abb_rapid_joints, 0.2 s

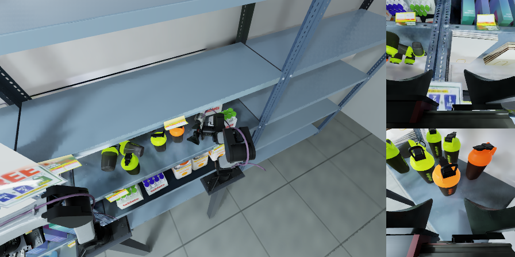R joints -20 71 15 27 -62 -26, 284 -261 97, 68 69 -23, 71 -71 -1, 87. L joints 92 70 70 -93 27 -88, 104 475 227, 46 -5 -89, -1 100 -6, 87. Camera -270 1 933, 55 -27 -79, -45 -89 0
T_ROB_R: MoveAbsJ [-20.0,71.3,14.5,27.4,-62.0,-25.8], vmax, fine, tool0;
T_ROB_R: g_MoveTo 86.7;
T_ROB_L: MoveAbsJ [91.7,70.3,69.7,-93.3,27.3,-88.5], vmax, fine, tool0;
T_ROB_L: g_MoveTo 87.0;

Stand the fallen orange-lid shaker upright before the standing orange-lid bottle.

Stop;
